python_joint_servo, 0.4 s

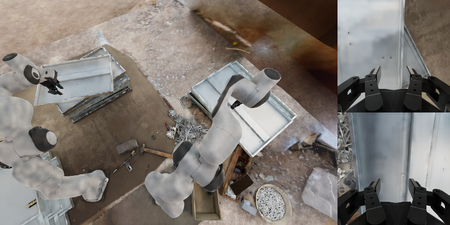R joints -43 25 3 -71 -2 98 -122, 528 -732 414, 2 -3 -100, 61 -79 4, 50. L joints 8 25 18 -78 -8 102 56, 631 542 344, 0 0 -100, -96 -27 0, 45. Camera 161 -304 1171, 36 2 -93, 4 -100 0
right.servo_j([-0.745, 0.432, 0.059, -1.236, -0.033, 1.704, -2.135])
right.gripper.move(0.050)
left.servo_j([0.142, 0.433, 0.317, -1.369, -0.133, 1.776, 0.977])
left.gripper.move(0.045)

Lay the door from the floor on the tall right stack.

right.servo_j([-0.757, 0.411, 0.063, -1.316, -0.024, 1.729, -2.128])
left.servo_j([0.142, 0.424, 0.316, -1.382, -0.132, 1.781, 0.981])
